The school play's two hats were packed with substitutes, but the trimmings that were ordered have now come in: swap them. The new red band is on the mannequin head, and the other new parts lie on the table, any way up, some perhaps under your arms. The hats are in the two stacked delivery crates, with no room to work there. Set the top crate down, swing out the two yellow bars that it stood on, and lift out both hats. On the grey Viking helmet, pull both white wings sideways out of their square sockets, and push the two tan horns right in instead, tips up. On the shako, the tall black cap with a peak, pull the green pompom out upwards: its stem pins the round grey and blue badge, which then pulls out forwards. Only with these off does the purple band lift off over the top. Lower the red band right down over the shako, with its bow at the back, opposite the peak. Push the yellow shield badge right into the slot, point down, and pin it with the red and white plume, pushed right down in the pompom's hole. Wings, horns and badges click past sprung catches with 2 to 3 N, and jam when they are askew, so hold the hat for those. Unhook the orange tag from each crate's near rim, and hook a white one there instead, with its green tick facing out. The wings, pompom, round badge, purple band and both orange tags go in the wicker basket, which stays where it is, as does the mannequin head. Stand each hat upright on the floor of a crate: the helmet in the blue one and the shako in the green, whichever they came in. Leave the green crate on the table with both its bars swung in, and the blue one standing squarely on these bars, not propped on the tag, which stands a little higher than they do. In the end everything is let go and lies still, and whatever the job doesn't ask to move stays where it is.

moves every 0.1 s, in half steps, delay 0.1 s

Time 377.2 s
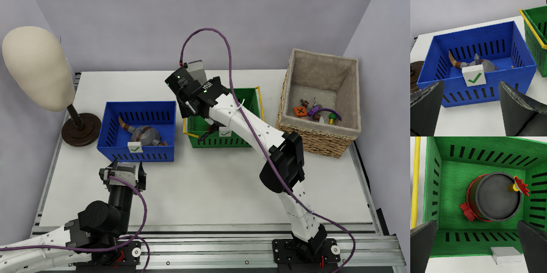C558 R497686397511566574597475507091 L444678343504491600598519498062

R472494466516510491500
R482496474513510491500
R488498484512510492500
R495498488512510495500
R498496491510510496500
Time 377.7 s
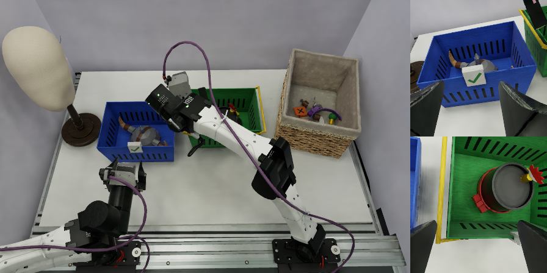C558 R489687389514561578595470507092 L444678343504491600598519498062

R499496493510508496500
R499502493510508496500
R498506491509506495500
R496510493507506496500
R496506496509506498500
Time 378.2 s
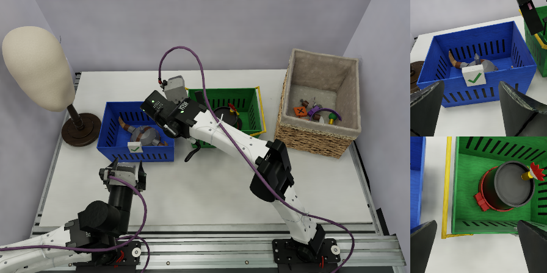C558 R487688387515559579595468505092 L444678343504491600598519498062

R497502500508506500500
R503504503507506499500
R504500504507506499500
R505496506506508500500
R505494506507508502500
